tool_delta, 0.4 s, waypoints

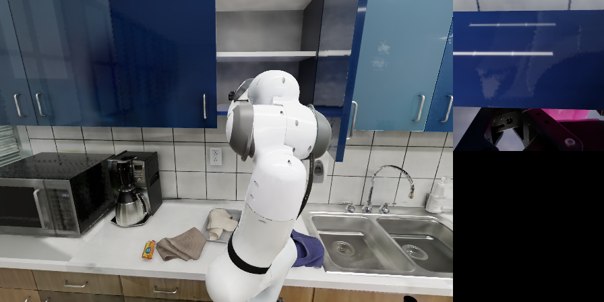R 94 52 1157, 16 -24 96, -99 0 16, 69. Camera 781, 0 29 96, 100 0 0

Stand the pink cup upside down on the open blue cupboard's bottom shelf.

R499497498500500500501
